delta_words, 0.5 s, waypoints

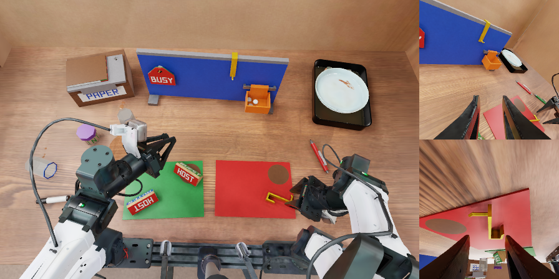R 240 750 193, -46 86 20, -40 -1 -91, 40. L -100 590 294, 66 20 72, 71 -47 -53, 26. Camera 799, 1 89 45, 100 -1 0

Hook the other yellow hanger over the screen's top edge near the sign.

R left 13 down 25 away 3 tipnear 1 open 1 L right 0 open 1
